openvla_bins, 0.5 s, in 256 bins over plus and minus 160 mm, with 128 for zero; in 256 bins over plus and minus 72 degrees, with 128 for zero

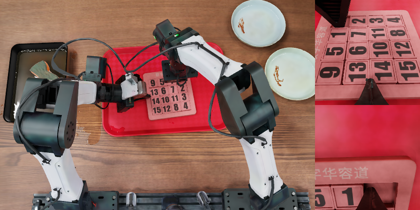R 66 -87 962, 5 26 96, 99 -13 -2, 0. L -37 -27 942, 86 6 51, 11 95 -30, 0. Camera 918, -1 -30 -95

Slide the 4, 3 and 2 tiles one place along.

147 207 96 96 120 132 0 128 128 128 128 128 128 0
